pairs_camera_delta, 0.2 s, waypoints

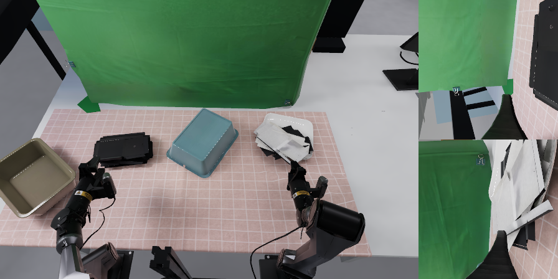R 326 117 934, 6 -60 80, 4 80 60, 57. L -379 90 823, 1 -63 78, 0 78 63, 49. Camera 941, 0 -56 -83

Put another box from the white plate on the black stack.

R: position x=+26 y=+6 z=+1 rotation rx=+0.7 ry=-1.6 rz=+4.6 grip=+1 | L: position x=+0 y=+0 z=+0 grip=+1
